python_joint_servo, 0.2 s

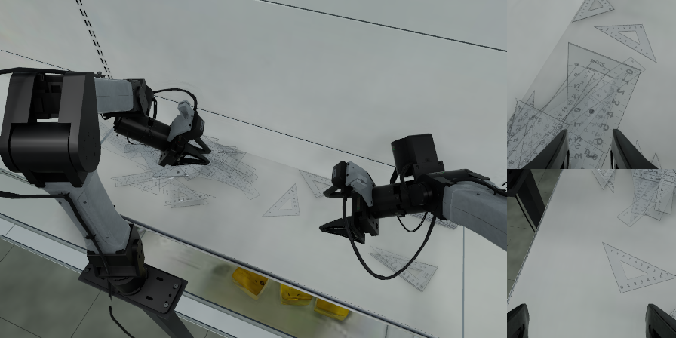R joints 31 97 59 -27 -50 -56, 241 -18 116, -16 80 -58, 99 17 -4, 78. L joints 22 95 53 -51 55 94, 288 280 93, 27 -77 -57, -94 -34 1, 29. Camera -122 -1 725, 54 21 -82, 37 -93 0
right.servo_j([0.533, 1.687, 1.023, -0.475, -0.871, -0.977])
right.gripper.move(0.078)
left.servo_j([0.386, 1.663, 0.923, -0.894, 0.956, 1.633])
left.gripper.move(0.029)

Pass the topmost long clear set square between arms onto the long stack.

right.gripper.move(0.077)
left.servo_j([0.260, 1.587, 0.875, -0.844, 0.962, 1.559])
left.gripper.move(0.025)
